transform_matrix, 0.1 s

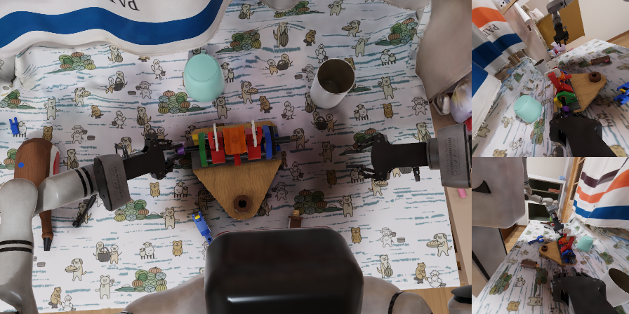R 257 -211 149, 10 83 -55, 99 -2 14, 22. L 314 143 68, 35 -78 -52, -87 -6 -49, 19. Camera 109 28 964, 20 -1 -98, -7 -100 0
right matrix: -0.105 0.990 0.097 0.257 0.559 -0.022 0.829 -0.211 0.822 0.141 -0.551 0.149; gripper: 0.022
left matrix: -0.345 -0.871 0.349 0.314 -0.627 -0.063 -0.777 0.143 0.699 -0.487 -0.524 0.068; gripper: 0.019

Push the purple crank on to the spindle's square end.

right matrix: -0.104 0.990 0.096 0.257 0.559 -0.022 0.829 -0.211 0.823 0.140 -0.551 0.149
left matrix: -0.247 -0.933 0.262 0.315 -0.620 -0.056 -0.782 0.142 0.745 -0.355 -0.565 0.069; gripper: 0.000
